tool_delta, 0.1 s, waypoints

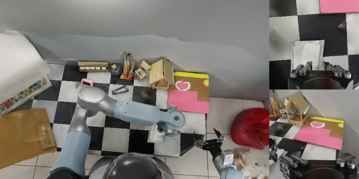R 362 1108 185, -14 61 78, 98 0 17, 104. L 179 1205 188, 0 100 -1, 99 0 -16, 29. Camera 1233, 2 94 34, 100 -2 0

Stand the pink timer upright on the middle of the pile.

L502499500500501500501
